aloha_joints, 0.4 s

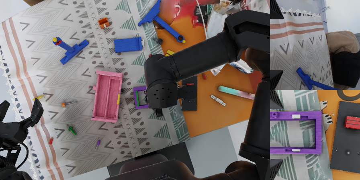R joints -87 -37 111 -125 60 -71 48, 210 -135 7, -1 -1 -100, -98 18 1, 107. L joints 30 16 39 -150 13 64 -37, 369 356 122, 78 -18 -60, -23 -97 -2, 108. Camera 271 -55 808, -1 -1 -100, -31 -95 1
[0.520, 0.273, 0.674, -2.621, 0.228, 1.118, -0.643, 1.00, -1.512, -0.647, 1.930, -2.181, 1.054, -1.234, 0.838, 1.00]

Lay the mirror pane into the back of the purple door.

[0.520, 0.273, 0.674, -2.621, 0.228, 1.118, -0.643, 1.00, -1.610, -0.658, 1.914, -2.221, 0.923, -1.247, 0.878, 1.00]
